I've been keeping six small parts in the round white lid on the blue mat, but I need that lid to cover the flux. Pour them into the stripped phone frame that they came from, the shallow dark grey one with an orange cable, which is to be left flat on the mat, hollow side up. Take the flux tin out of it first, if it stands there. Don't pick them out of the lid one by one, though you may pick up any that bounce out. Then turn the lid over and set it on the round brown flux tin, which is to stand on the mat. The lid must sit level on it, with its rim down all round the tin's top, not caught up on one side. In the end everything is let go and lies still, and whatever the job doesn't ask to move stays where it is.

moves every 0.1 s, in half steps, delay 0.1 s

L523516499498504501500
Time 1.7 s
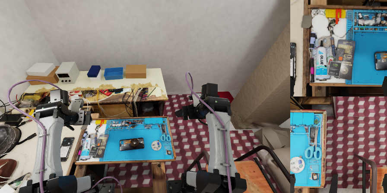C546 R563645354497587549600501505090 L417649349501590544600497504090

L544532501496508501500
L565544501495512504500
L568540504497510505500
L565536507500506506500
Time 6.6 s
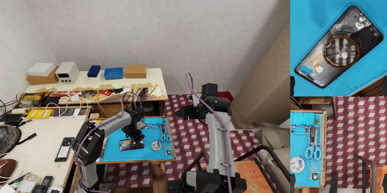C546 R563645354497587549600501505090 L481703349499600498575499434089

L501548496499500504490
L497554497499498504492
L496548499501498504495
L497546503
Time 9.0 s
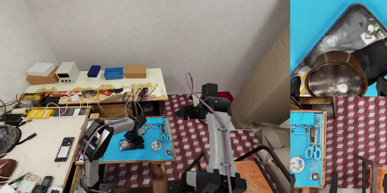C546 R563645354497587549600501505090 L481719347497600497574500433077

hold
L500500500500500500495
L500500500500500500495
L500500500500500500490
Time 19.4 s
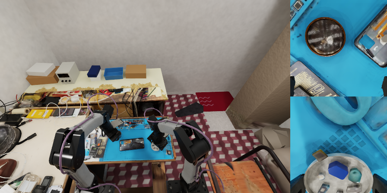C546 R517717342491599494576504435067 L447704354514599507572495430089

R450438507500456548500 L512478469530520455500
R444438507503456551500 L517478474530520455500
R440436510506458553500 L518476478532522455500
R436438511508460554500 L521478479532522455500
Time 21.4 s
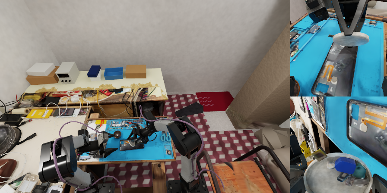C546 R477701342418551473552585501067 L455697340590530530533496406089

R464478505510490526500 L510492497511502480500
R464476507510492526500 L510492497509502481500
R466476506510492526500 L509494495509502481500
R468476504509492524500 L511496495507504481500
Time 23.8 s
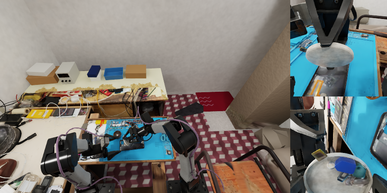C546 R469698343412537471536593510067 L462698336595515528528495404089

L528500552507494504500
L528500550507492504500
L520498546510490505500
L512496547512486505500
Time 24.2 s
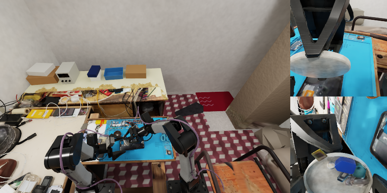C546 R469698342412537471536593510067 L468700337596514524525492404089

L508494541512488505500
L509498535510488505500
L512496532512490505500
R496502495 L513498529512492505500
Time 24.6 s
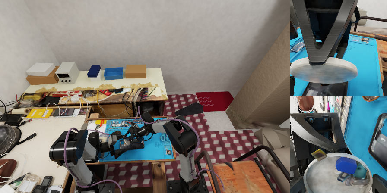C546 R470698344412538472536593509067 L471700340595514527528492404089

R495500491 L510496526514494504500
R492498488 L509494524514496504500
R492496488 L506492521516496504500
R492496488499496504500 L506492519516498504500
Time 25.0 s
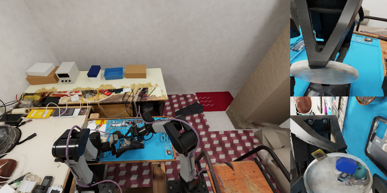C546 R471699345412539474538592509067 L471700341595515528530491405089

R492494486499494504500 L506492519518498503495
R493494485499494504500 L505492517516498504495
R493494485497494505500 L505492515516500504490
R493494485497494505500 L506490513513502502490
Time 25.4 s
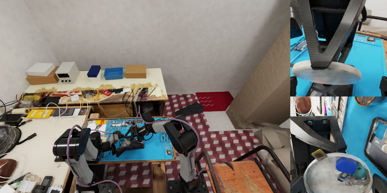C546 R471699345412540474538592509067 L471701342594516530532492406083

R493494485499494504500 L505490511513502502490
R494494487499494504500 L506490506513504500490
R494494487499494504500 L507488504513506500490
R494494487499496504500 L509488502512506498490
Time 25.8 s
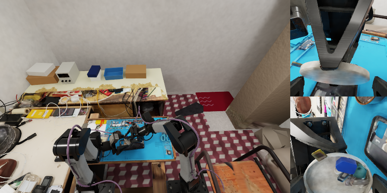C546 R471699344412539474538592509067 L471701344593517533534493406068

R493494490499496504500 L510488499512508498490
R493496490 L510488499512508498490
R493494490 L510488499510508499495
R493496485497494503500 L508488500512506498490
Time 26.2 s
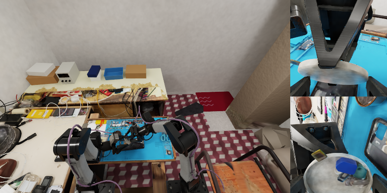C546 R471699345412539475538592510067 L471701344593517533534493406057

R493496483497494503500 L506488500512506498495
R493496483497494503500 L507488502513506500490
R494496481497494503500 L506486505513506500490
R494496481495494504500 L506486505513506500490
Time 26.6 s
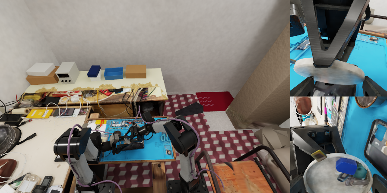C546 R471699346411539475538592511067 L472701343593517532533492406047

R494496479495494504500 L506486505515504500490
R494496479494494502500 L504486507515504502490
R495496476492494502500 L504484507517504501490
R494496475492492502500 L505484509517504501490
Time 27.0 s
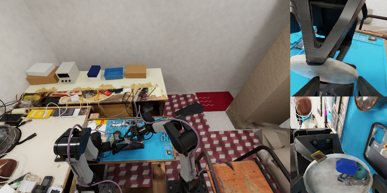C546 R470699346411540476538592512067 L472702343594517531533490406036

R494496475490492503500 L503484510517504501490
R494496473490492503500 L503484511517502501490
R493496471490492503500 L503484511520502502490
R495498470490492501500 L502484514520502502490
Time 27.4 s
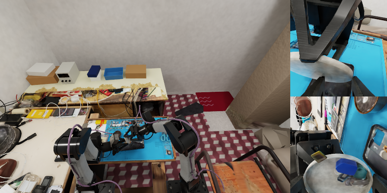C546 R470699347411540477538592513067 L472702342594517530532489406026

R495498468490492501500 L502484514520502502490
R495498468488492502500 L503484516520500502490
R494498466488490502500 L501484518520500502491
R494498466488490502500 L501482518522500504492
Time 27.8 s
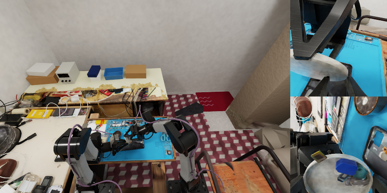C546 R471699347411540478538592513067 L472702341594516529531488406016

R493498464488490502500 L500482521522498504493
R493498464488490502500 L500484521522498504494
R493500462488490502500 L501484523520498504495
R493500462488490502500 L499482523520498504495
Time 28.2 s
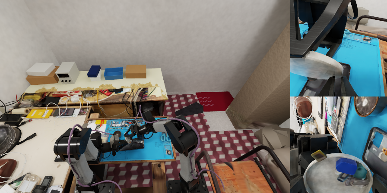C546 R471699348411540478537592513067 L472702341595516528530488405005

R493500462488490502500 L497482526520496504500
R493500462487490500500 L495484526520494502500
R493500464487490500500 L496484528520494502500
R493500464487490500500 L494484529520494502500
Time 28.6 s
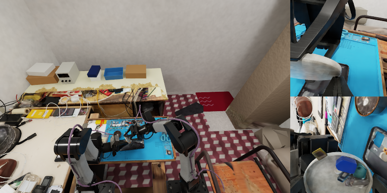C546 R470698348411539478537592513067 L473701340595516527528490405000

R495500464487492500500 L494486529518494503505
R495502464487492500500 L494486527516494504500
R495502464487492500500 L494486527516494504500
R495502464487492500500 L494486527516494504500
R495502464487492500500 L494486527516492504500
R496502466487492500500 L494486527516492504500
R496502466487492500500 L494488529516492504500
R496502466487492500500 L494486529516492504500
R496502466487492500500 L494486529516492504500
R496502466487492500500 L494486529516492504500
R496502466487492500500 L494488529516492504500
R496502466487492500500 L494488529516492504500
R496502466487492500500 L494486529516492504500
R496502466487492500500 L494490521516492504500
R496502466487492500500 L493492512516492504500
R496502466487492500500 L492494502516492504500
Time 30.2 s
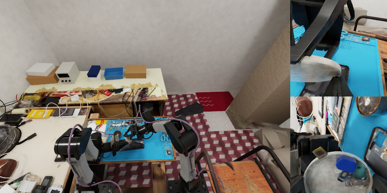C546 R470698347411539477537592514067 L473701340595515526528491404000

R496502468487492500500 L490496495514492504500
R498504473489494499500 L487498491512494505500
R500502479492496500500 L484500488511494503500
R502502485494498500500 L476496490509492503500
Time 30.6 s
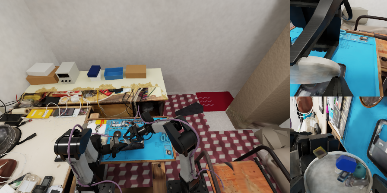C546 R469698344412539474537592512067 L473701337595515528529493404000

R503502491 L468494491509492502500
R506504500 L460490498507490502500
R509506510 L456492501505490503500
R510506514501506498500 L468500497498492501500
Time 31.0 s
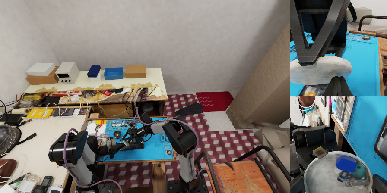C546 R468698341412536469535593510067 L468699337594514532532499405000

R508504514501506498500 L475504499494494500540
R505504511 L478506503491494498540
R503502511 L476500509496494499540
R503502511 L476498511498494499540
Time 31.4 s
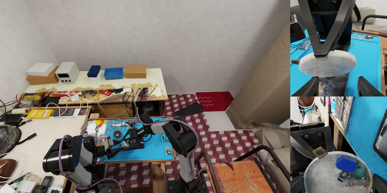C546 R469698341412536469535593509067 L465698337593514534535499406044

R503502510 L481500506496494499540
R502502506 L483500507496494499522
R499500504 L485498511498494501507
L484496515498494501500
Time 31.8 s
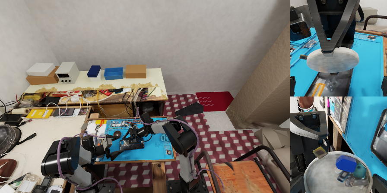C546 R469698342412537470536593509067 L463698338592515536536498407088

L485498513
L486498508
L489502505
L489500505
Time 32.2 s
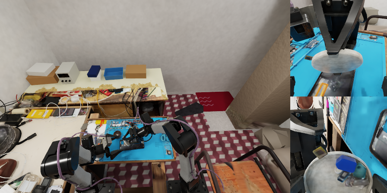C546 R469699342412538471537593509067 L463698339592515536537498407089

L489500505
L489500505
L491500505
L496498501
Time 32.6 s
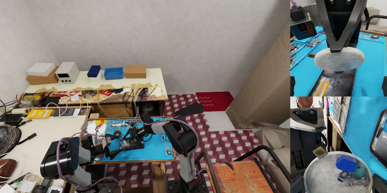C546 R469699342412538471537593509067 L462698339591515538538497408089

hold
hold
hold
hold
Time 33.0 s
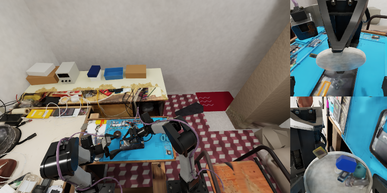C546 R469699342412538471537593509067 L461698340591515538539498408089

hold
L506500505
L511502507
L517504509
L522508510
L522510510
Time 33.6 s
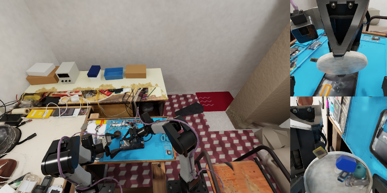C546 R469699342412538471537593509067 L463697340592514537537499407089

L521508513499494502500
L519508515499492502500
L517508516499492502500
L515508516499492502500
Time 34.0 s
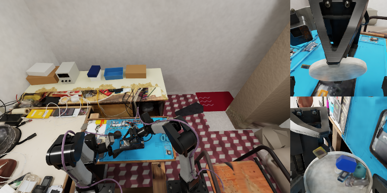C546 R469699342412538471537593509067 L467698341593514535536498407089

L515506514499492502500
L514508512499492502500
L514508512499492502500
L512510511497492503500
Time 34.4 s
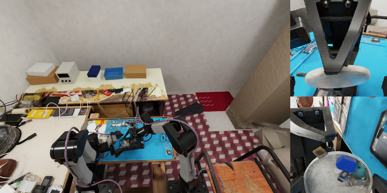C546 R469699342412538471536593509067 L469699342592515535536499407089

L512510511499492502500
L509510510498492501500
L509510508498492501500
L504506507498492501500
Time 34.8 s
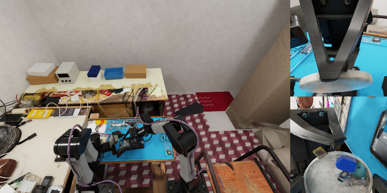C546 R469699342412538471536593509067 L471700343592515535536498407089

L502502508501492502500
L500504506498492501500
L501506504496494501500
L501508502496494501500
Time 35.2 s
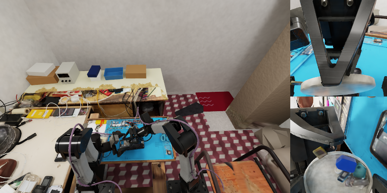C546 R469699342412538471536593509067 L472699343592515536537499407089

L501508502496494501500
L500508500496494501500
L499504502
hold
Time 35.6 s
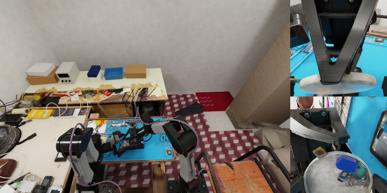C546 R469699342412538471536593509067 L472700343591516538539498408089

hold
hold
hold
hold
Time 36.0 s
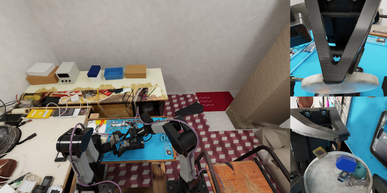C546 R469699342412538471536593509067 L472700344591516539540498408089

L501500498500502500495
L501500498500502500495
L501500498500502500490
L501500498500502500490
L501500498500502500490
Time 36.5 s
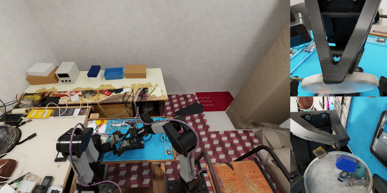C546 R469699342412538471536593509067 L472700344591516539540498408079

L501500498500502500490
L502500499500502500490
L500500500500500500490
L499500502500500500490
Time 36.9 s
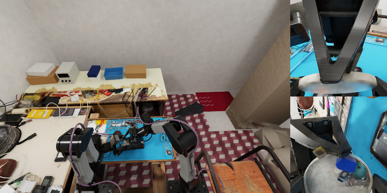C546 R469698342412537471536593510067 L472700343591516538539497408067

L498500501500500500495
L500500500500500500495
L500500500500500500495
L500500500500500500505
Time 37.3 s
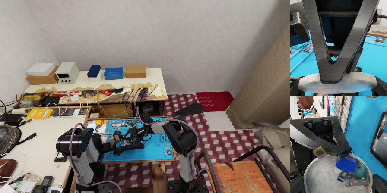C546 R469698342412537471536593510067 L472700343591516538539497408067

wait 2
R502500499500500500523
R502500499500500500523
R501500498500500500514
R499500498
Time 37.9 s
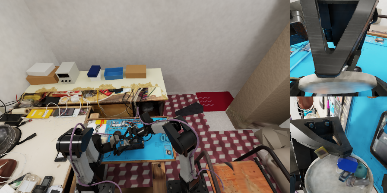C546 R469698342412537471536593510088 L472701343591516538539496408067

R499500498
R502500499
R521492506
R541482513501500498500
R555474517513500488500 L499514502502502506500
R557468516523500478500 L499530504499504511500
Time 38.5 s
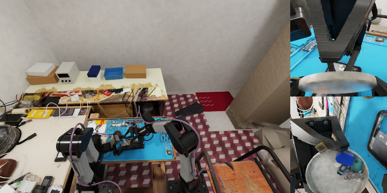C546 R472697344412539472537592511089 L472701343591516538539497408067

R555470508529500470500 L501554502493508519500
R559480507531502464500 L501570496489510524500
R561488509531504459500 L499572490485510527500
R565490514530506455500 L500564485484510530500
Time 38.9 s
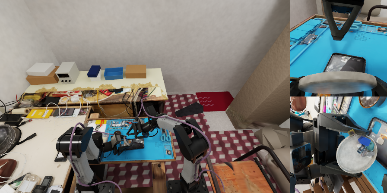C546 R479689346416550480545586525089 L472707345591524535536500407067

R565488516532506455500 L502546487485508532500
R566482518532506455500 L503530489483506534500
R566480518532506455500 L503522489481502535500
R567478520532508455500 L500522487478500536500
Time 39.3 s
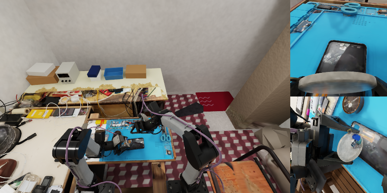C546 R487683349426567493559570539089 L473710345588537530531502405067

R567474520532508455500 L498526486476498537500
R568472519532508455500 L494526487476496537500
R552484513521506466500 L494524487478496536500
R536500508511504476500 L492522488478496536500
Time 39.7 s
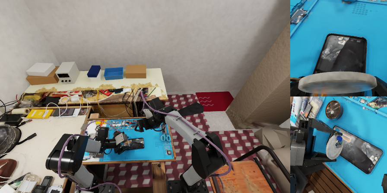C546 R494676352438578508571551549089 L474711345581552526530502405067

R522514504501504483500 L493518490480496537500
R514514504498504488500 L491516490480496537500
R510512505500504492500 L491514490481496541500
R508510506500502494500 L489514491480496544500
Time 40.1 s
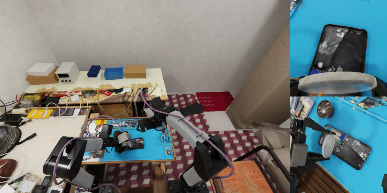C546 R497676352443581511574545550089 L475712345571566522530500404067

R506508505 L489514491479496548500
R503506503 L486512490478494551500
R501504502 L486514490478492553500
R499504502 L485516486474490554500
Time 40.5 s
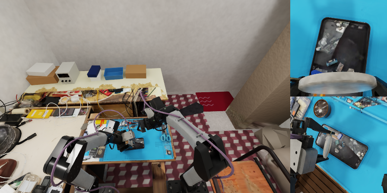C546 R498676352445582512575543550089 L476712346557581518527502404067

R498506501 L476510490474490554500
R498504501 L465500494473490556500
L449490503475494556500
L439488506475498556500
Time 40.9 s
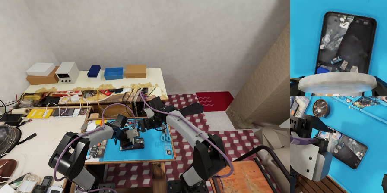C546 R498677352445583512576543549089 L477710348537592513528502404067

L423492507475502556500
L412496506475506556500
L402498509475508556500
L400496514477508555500
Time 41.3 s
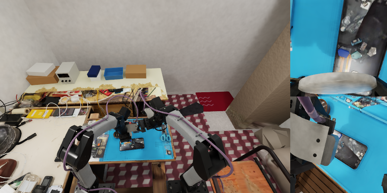C546 R498677352445583512576543549089 L470706355516598507526502404067

L423500500479508542500
L428502497481508539500
L432502496481508539500
L436502503482506539500
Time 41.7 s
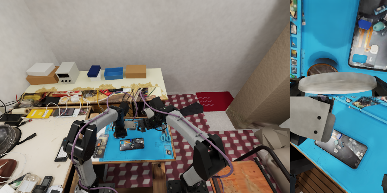C546 R498677352445583512576543549089 L461705359499600502522502403067

L440502503484506536500
L445502498485506534500
L450504494485504532500
L454504493486504529500
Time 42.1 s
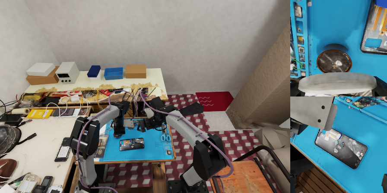C546 R498677352445583512576543549089 L455705363486599499519502402067

L460504491487502525500
L462506491488504529500
L464508492487504533500
L465510494486506538500
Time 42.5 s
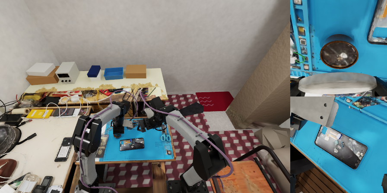C546 R498677352445583512576543549089 L452706364477597498517502401067

L470508490486504531500
L476502484488502522500
L480496481490500516500
L482496482491498513500
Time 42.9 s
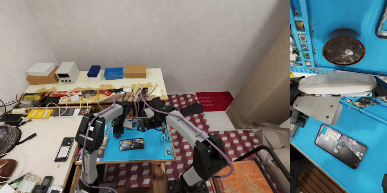C546 R498677352445583512576543549089 L450707365468595496514501401067

L483496484491498511500
L485498484493498511500
L488500487492498509500
L490502488494498508500
